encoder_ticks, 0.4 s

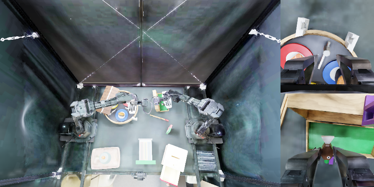R joints -42 6 28 3 54 -55, 225 -205 66, 0 4 -100, 98 21 1, 19. L joints 21 16 -2 0 76 19, 151 72 151, 0 0 -100, -100 -2 0, 37. Camera -221 -1 1245, 42 1 -91, 1 -100 0
1566,2115,2363,2083,2658,1417,19,2288,2233,2020,2045,2915,2266,37

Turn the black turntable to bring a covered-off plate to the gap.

1559,2136,2360,2087,2639,1412,6,2288,2233,2020,2045,2915,2266,36
